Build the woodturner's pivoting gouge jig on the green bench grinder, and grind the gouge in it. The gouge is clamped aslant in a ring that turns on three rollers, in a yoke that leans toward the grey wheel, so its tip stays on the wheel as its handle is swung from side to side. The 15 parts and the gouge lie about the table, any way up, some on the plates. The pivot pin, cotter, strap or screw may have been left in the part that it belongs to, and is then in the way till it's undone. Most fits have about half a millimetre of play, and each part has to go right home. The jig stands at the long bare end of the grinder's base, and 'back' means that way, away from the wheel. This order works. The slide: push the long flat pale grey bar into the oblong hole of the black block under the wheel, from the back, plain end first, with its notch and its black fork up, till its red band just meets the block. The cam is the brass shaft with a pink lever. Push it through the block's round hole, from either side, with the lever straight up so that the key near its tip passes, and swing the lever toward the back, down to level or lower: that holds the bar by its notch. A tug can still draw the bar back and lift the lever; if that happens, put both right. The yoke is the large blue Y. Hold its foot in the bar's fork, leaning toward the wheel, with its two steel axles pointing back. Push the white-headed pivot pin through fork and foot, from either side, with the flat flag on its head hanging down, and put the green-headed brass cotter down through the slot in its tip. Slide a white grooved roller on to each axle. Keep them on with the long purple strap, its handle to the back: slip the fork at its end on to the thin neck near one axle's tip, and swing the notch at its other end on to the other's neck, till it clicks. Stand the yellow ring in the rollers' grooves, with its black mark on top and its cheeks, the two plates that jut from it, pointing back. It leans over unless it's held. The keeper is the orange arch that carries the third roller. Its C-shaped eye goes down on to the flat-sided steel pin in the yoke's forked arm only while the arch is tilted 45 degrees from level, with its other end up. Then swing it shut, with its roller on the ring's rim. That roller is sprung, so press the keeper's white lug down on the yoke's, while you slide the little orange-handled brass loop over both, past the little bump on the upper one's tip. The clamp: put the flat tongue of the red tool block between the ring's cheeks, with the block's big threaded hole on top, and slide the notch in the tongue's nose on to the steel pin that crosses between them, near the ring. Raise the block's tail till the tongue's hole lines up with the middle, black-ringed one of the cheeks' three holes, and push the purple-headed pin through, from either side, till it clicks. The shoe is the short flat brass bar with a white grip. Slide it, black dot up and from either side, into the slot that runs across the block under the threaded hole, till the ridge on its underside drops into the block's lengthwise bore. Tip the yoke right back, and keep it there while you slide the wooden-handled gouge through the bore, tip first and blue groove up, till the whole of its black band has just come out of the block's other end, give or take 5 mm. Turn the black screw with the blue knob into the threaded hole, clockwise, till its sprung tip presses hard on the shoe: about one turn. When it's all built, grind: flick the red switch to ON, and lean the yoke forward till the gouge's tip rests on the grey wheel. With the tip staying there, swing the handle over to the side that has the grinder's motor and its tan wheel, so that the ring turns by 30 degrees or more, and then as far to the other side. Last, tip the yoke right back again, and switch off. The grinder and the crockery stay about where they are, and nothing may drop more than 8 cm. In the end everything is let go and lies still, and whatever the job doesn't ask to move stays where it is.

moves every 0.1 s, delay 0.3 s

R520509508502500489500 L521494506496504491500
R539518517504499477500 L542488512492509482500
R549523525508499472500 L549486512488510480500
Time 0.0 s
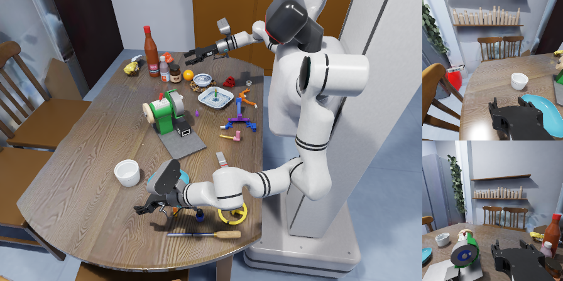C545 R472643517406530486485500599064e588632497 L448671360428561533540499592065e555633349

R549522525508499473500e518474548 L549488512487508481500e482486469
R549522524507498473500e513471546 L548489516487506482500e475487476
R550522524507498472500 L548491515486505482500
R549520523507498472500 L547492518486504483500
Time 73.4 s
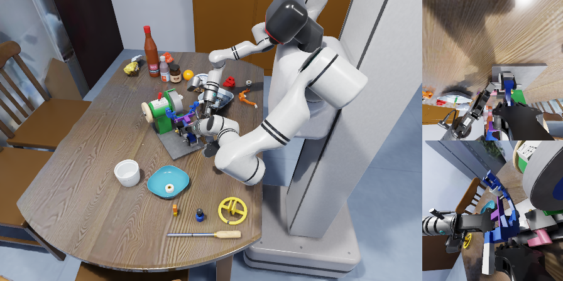C545 R487691447477559422464569563016e554621516 L473682450461563567413500450014e517616346

L499501502495500498490
L500501501497501498490
hold
Le502502501
Le504505500
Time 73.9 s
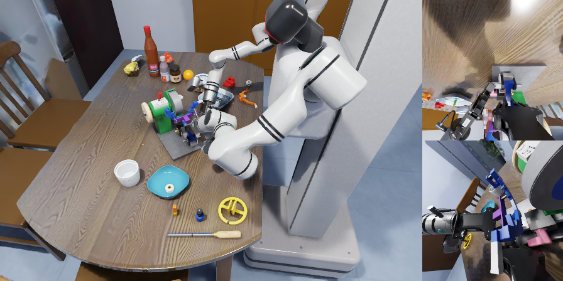C545 R487691447477559422464569563016e554621516 L473683451463568564413500450014e513614348

hold
hold
hold
L500500500500499500514
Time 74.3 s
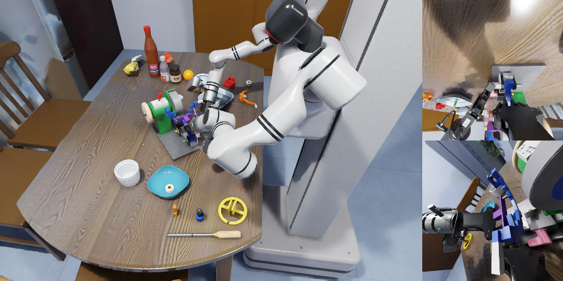C545 R487691447477559422464569563016e554621516 L473683451464568564413500451014e513614348

L500500500500499500509
L500500500500500500506
L498500499
L498500498
L498501498
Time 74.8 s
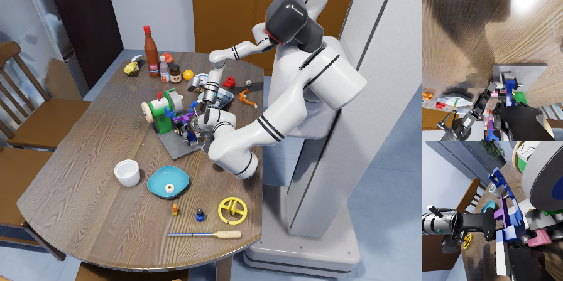C545 R487691447477559422464569563016e554621516 L474683451464568564413501450022e514614348

L498501498
L498501498
L499500499
L499501498
L499501498
L499500499
L498500499
L498501498
L498501498
L499501498
L499501498
L499501498
L499501498
L499501498
L499500499
R500500500501500499514
R500500500501500499508
R500500500500499500506
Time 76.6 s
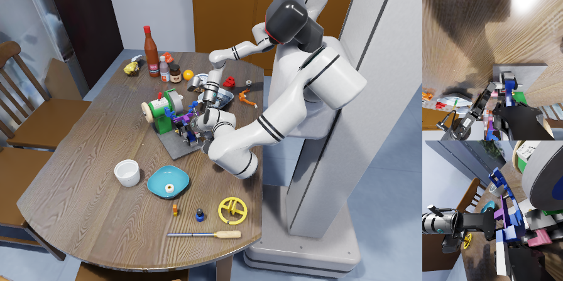C545 R487691447477559422464569563016e554621516 L473683451464568564413501450022e514614348

R502504503
R502503503
R502503502
R502503502
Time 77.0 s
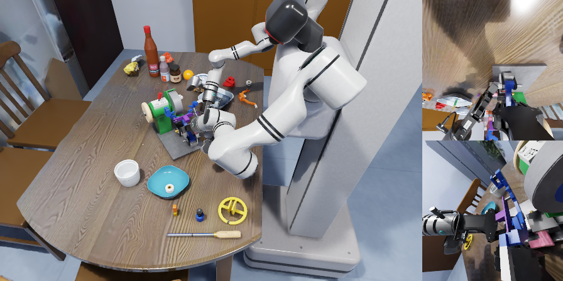C545 R486690446477558422464570562024e553621516 L473683451464568564413500450022e513614348

R502503502
R502503502
R502503502
R502503502
R502503502
R502502502
R501501501
hold
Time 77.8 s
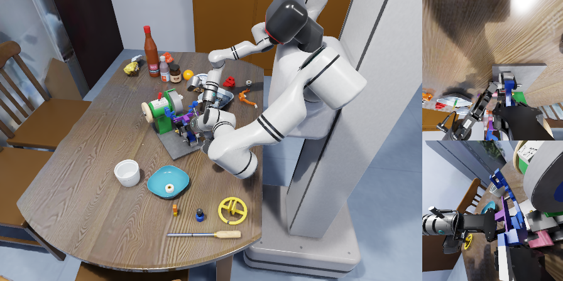C545 R487691446477558422464569562024e554621517 L473683451464568564413500450022e514614347

R501501501
R501501501
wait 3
R503495511502501500500 L502494492500499500500
R506490520 L505488485500498500500
R507491534506504499500 L502488476499493500500
R509492540509507497500 L499489471499489499500
R510496549514510496495 L494488469499488498500
R511500556517512495495 L489486469500488499500
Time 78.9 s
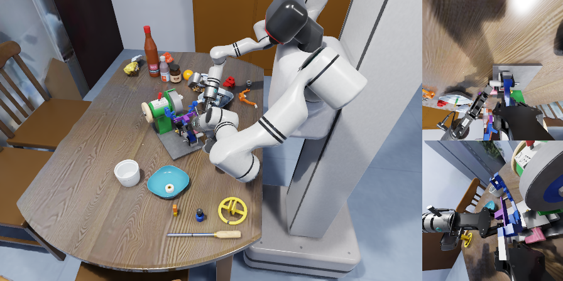C545 R489687455476563426468567567024e559617523 L474678445460568562417501445022e516614343

R512500559518513497500 L487484478501494500500e508498486
R512500561519514497500e525475521 L489485487502500499500e500490486
R513500561519514497500 L491487499503506499500
R512499560519514497500 L493488507503510501500
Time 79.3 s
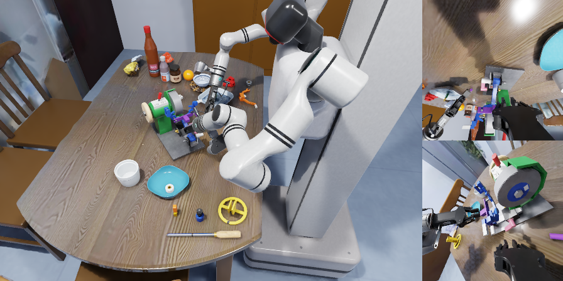C545 R493686473470577444484554583019e566609532 L471672436454568557423502436022e519613338

R513499560519514498500 L496491509502509501500
R514499559519514498500 L499495508501507501500
R514499559519515498500 L500499505501504501500
R512498558518514499500e514503498
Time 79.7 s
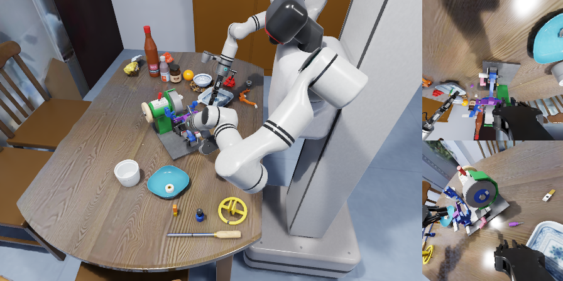C545 R498685496465590473506531595019e574601538 L468668437461566564417504444022e516607334

R511498550516512500500e513508495
R512500541513512500500
R508500526509508500500
R505500518506505500500
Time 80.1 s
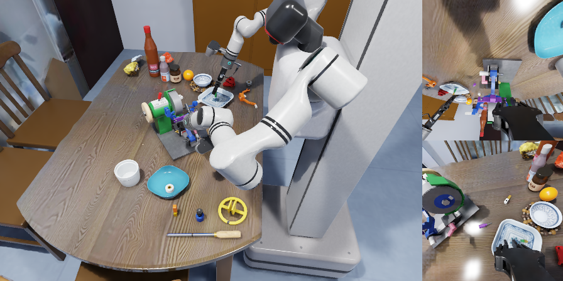C545 R503684520464593504527506596019e579599538 L468667439462565566415504447022e514604334

R502500507502502500500
R502501502
hold
hold
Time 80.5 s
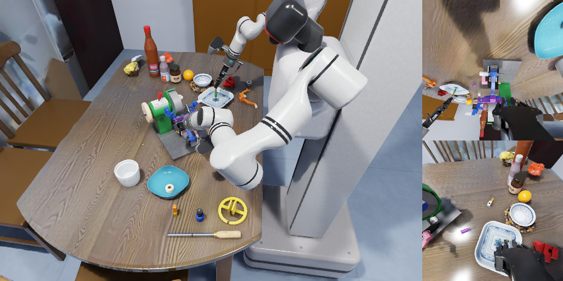C545 R505684528464592516535497594019e581601537 L468667438462565566415504447022e514604334

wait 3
R499503500
R498506501499499501500
R498506500
R499507501
R498507500500499501500
